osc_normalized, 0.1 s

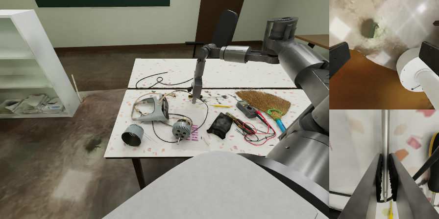R 526 -632 38, 0 0 -100, 70 -71 0, 8. L 483 432 50, 1 -1 -100, 0 -100 1, 94. Base. Head -36 42. Camera 47 -35 626, 60 -44 -67, -59 -81 1

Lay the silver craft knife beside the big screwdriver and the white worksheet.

[-0.001, -0.003, -0.001, 0.000, 0.000, 0.000, 1.00, 0.000, 0.000, 0.000, 0.000, 0.000, 0.000, -1.00, 0.000, 0.000, -0.001, 0.000, 0.000]
